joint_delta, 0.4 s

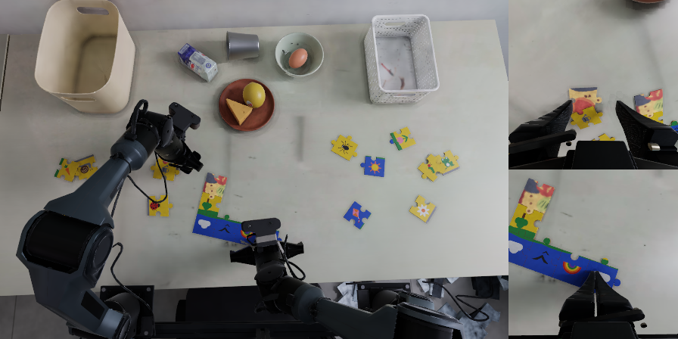R joints 76 106 -46 -40 32 103, 156 -20 16, 38 6 -92, 10 -99 -2, 0. L joints -16 119 -75 -1 53 19, 364 191 31, 0 -1 -100, -56 -83 0, 79. Camera 156 7 834, 21 -1 -98, -1 -100 0

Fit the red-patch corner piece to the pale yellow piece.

R498509496511505491500 L520510477504518549499
